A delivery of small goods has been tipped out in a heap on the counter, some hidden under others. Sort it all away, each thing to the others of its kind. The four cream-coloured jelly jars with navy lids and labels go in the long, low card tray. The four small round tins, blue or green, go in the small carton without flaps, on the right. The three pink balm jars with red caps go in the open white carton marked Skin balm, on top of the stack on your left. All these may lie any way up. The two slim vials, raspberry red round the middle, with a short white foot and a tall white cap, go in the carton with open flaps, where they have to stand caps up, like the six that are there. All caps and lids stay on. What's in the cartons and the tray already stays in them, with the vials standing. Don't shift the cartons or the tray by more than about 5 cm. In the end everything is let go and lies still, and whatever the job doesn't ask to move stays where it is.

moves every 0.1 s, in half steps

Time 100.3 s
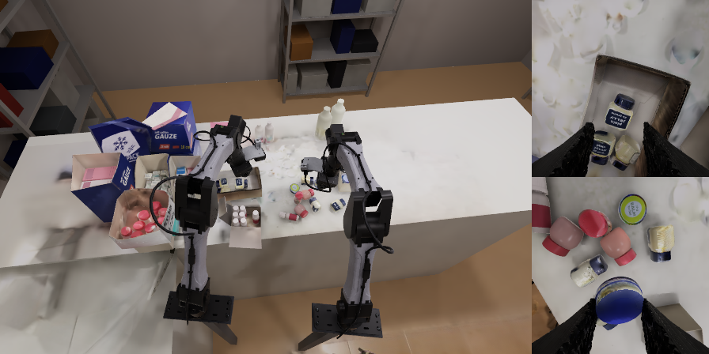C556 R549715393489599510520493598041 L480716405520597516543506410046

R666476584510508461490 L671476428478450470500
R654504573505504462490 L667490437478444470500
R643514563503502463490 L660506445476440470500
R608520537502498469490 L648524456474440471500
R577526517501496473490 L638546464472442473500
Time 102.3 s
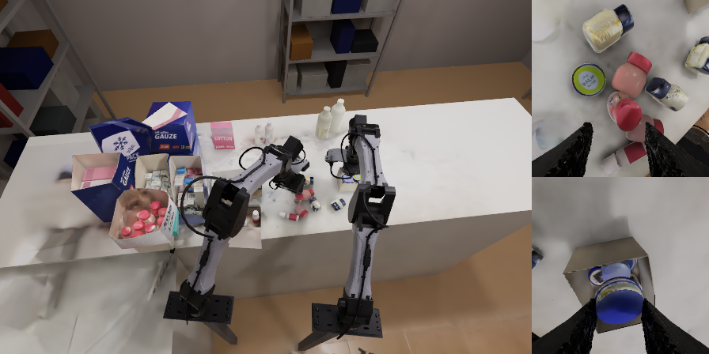C556 R577720409513598514518483597041 L525725390536593507578474443049

R498498498
R497500496
R497502496
R497502496
R497504495
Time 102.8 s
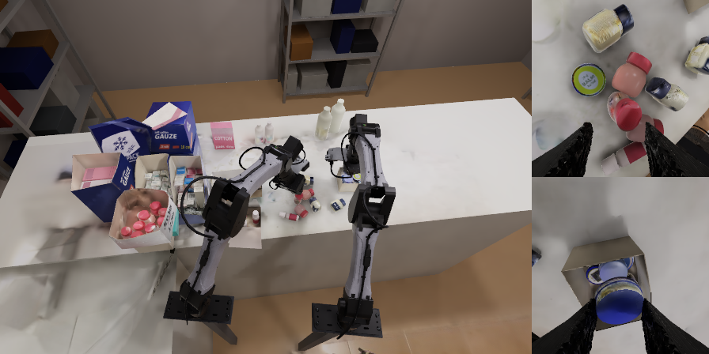C556 R577719409513598515518483597041 L525725390536593507578474443049

R497506495
R497504496
R500504498
R500504498
R500504500
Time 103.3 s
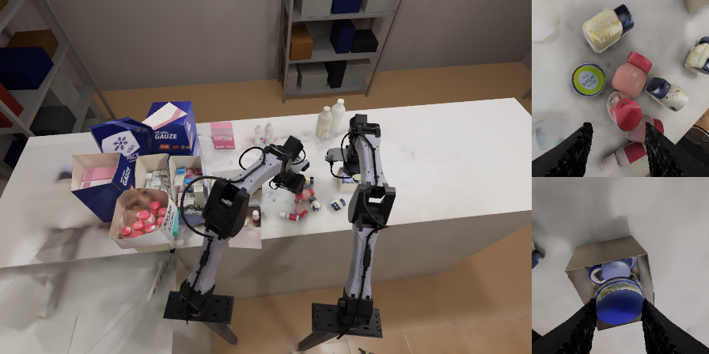C556 R577719409513598514518484597041 L525725390536593507578474443049

R500504500
R500504500
R502524500496500501490 L502500498
R504544499490500500490 L507502494
R504556499488500500490 L511522492498502502500
R504568499486500501490 L515540493495504505500
R504578497484500501490 L519562492491504506500
R504582497482500502490 L519582494489504508500
R502570500486500501490 L518570498491504508500
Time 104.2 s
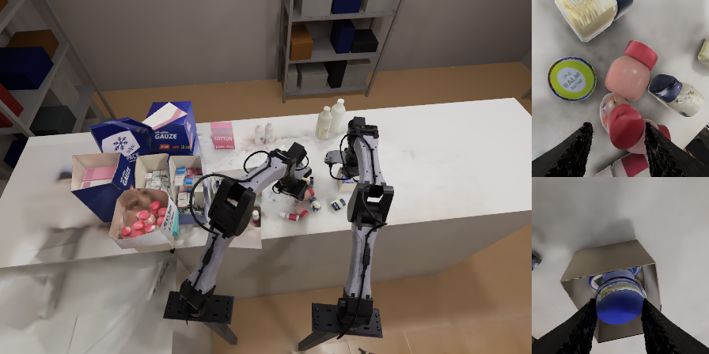C556 R577724409512599511519487597041 L527734387533595501577474442049

R502556500488500502490 L519548504496502503500
R501544496490500502490 L516518509
R501538496492500502490 L510504510
R503540495492500500514 L508502511502500500484
R503540495492500500508 L508502509502500500484
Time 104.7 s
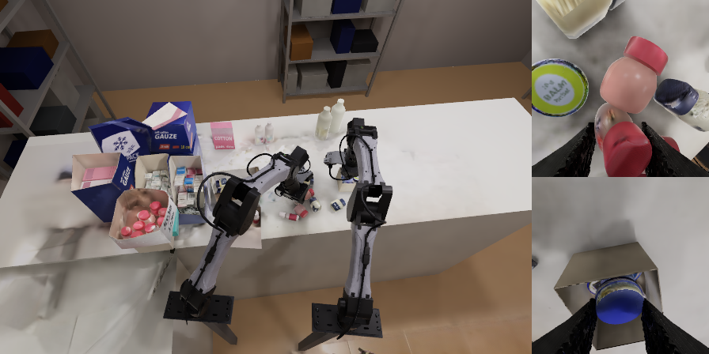C556 R577726409512599510519488598046 L529737387532595500577474442040

R501540496492500502507 L506502509502500500492
R501536496492500502500 L500506502
R501526496 L500504502
R502512498 L500504502
L500504502500500500506
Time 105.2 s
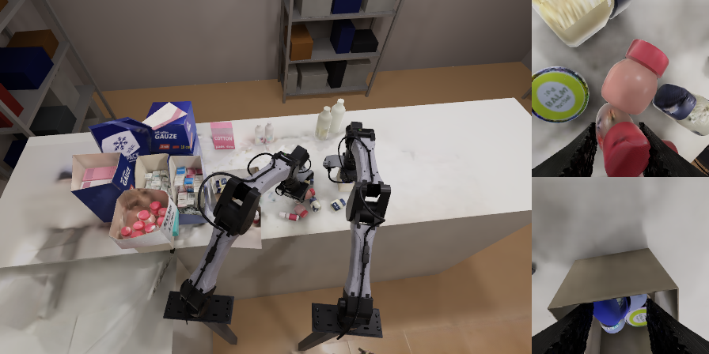C556 R577731408512599506519492598049 L529737388532595500577474442038

R503480504506500499500 L500486500502500500490
R503462504508500498500 L500470500505500497490
R500426502514502499500 L496428499509496494490
R501390504522504500500 L493388497513492493490
R493358504529506500500 L459346490515480493490
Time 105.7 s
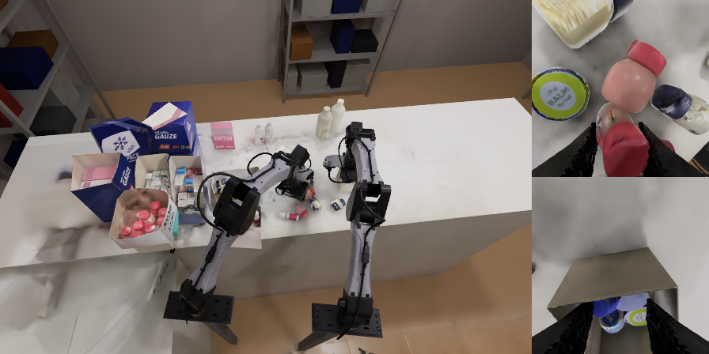C556 R577729408512599507519491598049 L529735388533594501578474443037

R486328503537506501500 L425310485517470494490
R458324496535504503500 L382310473518458496490
R431336490532500506500 L348340464512450500490
R392388479515494511500 L319384461507442503490
R354434473499486515500 L313412463505438505490
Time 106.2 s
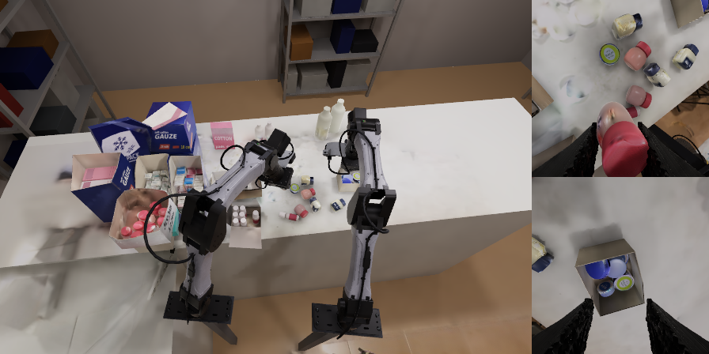C556 R570709408512597520519478596049 L510704383535592518588474460036

R336480468491484516500 L316420460505436503490
R340514465487486515500 L322416457507436503490
R353554461482488514500 L323414452509432502490
R358566466484490513500 L320416449509430502490
R369564478493492514500 L321422445507426503490
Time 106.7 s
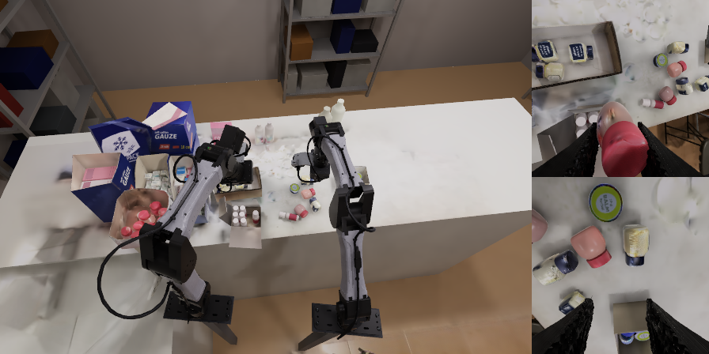C556 R542719401506600508507492599049 L477688379525590536596474498035

R374554493503494516500 L323426442505424503490
R400544500505496515500 L324432438505420503490
R421528504507498515500 L326430436505416503490
R447504513511502512500 L326424436509412504490
R465496509508502511500 L326416436513410505490
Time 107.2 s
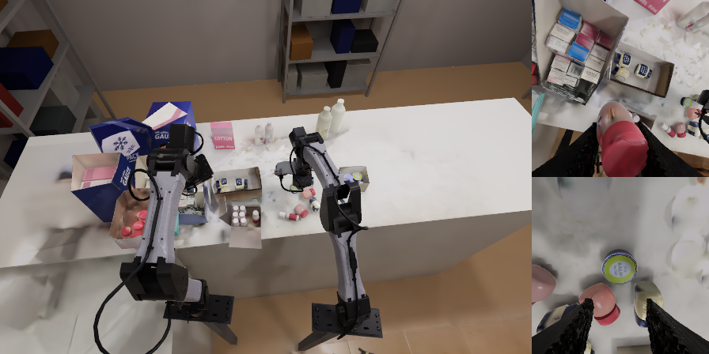C556 R528728400502600508504492600049 L444676373504589546585473545035

R473490506506502509500 L323430434514408507490
R474488501504500507500 L322446430514406507490
R476486501504500507500 L322474428512406508490
R475486499504500507500 L324490430514406509490
R478486500504500507500 L338508437515414511490
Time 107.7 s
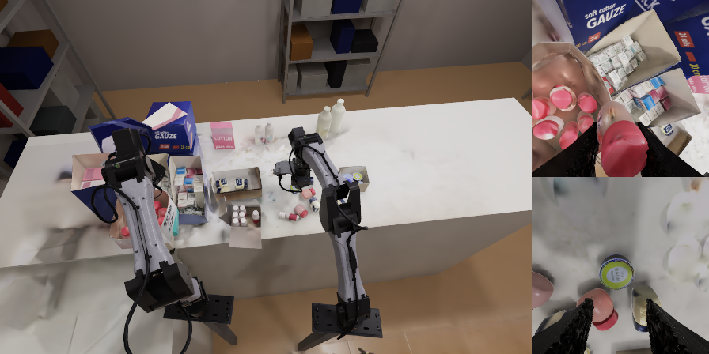C556 R527729400500600509505491600049 L409672363475587543545471585035

R484488499 L350524447517422515490
R492488500 L382520463517440515490
R498488500 L407508472518454517490
R500488500 L442488485516472517490
R502488502 L463482489513482516490
